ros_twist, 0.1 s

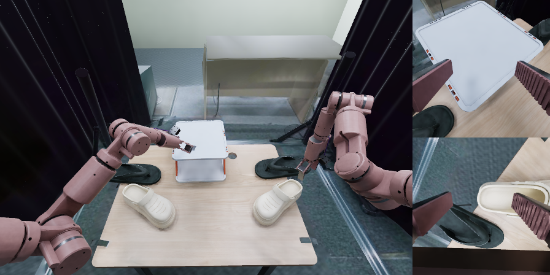R 547 -406 138, -9 -6 -99, -58 81 1, 81. L 637 84 225, 56 -44 -70, -62 -79 0, 81. Base. Camera 58 3 789, 74 0 -68, 0 -100 0

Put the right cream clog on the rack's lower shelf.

right_twist: {linear: {x: 0.000, y: 0.000, z: 0.000}, angular: {x: 0.00, y: 0.00, z: 0.00}}
right_gripper: {position: 0.081}
left_twist: {linear: {x: 0.000, y: 0.000, z: 0.000}, angular: {x: 0.00, y: 0.00, z: 0.00}}
left_gripper: {position: 0.081}
cmd_vel: {linear: {x: 0.049, y: -0.002}, angular: {z: 0.00}}
